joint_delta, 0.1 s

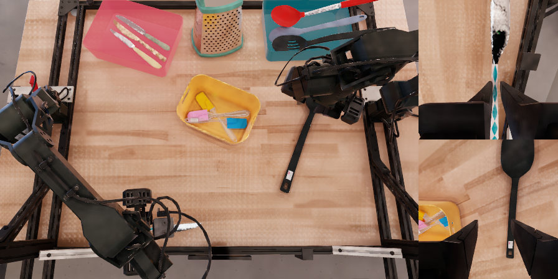R joints 10 79 65 -70 4 123, -30 -214 150, 7 12 -99, -40 -91 -14, 39. L joints -48 126 104 -69 1 -53, -317 182 72, 0 0 -100, -100 -8 0, 8. Camera -300 27 831, 27 0 -96, 0 -100 0

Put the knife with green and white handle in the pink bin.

R500500500500500500501 L502497496501500505492
